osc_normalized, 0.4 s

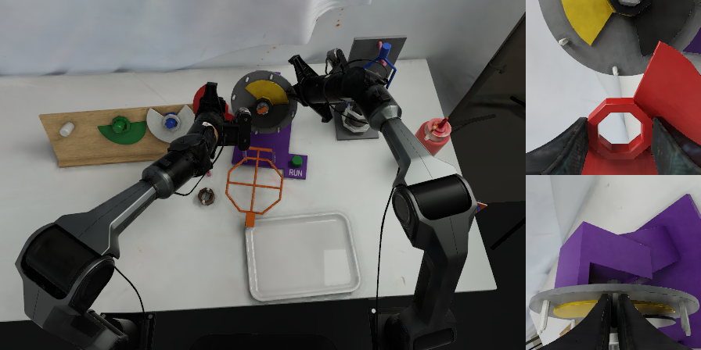R 525 -85 184, 49 51 -70, -49 -50 -71, 5. L 465 89 199, 82 -10 -57, -56 11 -82, 42. Camera -5 -8 871, 42 0 -91, -2 -100 -1

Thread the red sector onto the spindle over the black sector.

[0.000, 0.000, 0.000, 0.000, 0.000, 0.000, 1.00, -0.052, -0.282, -0.049, 0.085, -0.026, -0.088, 0.39]
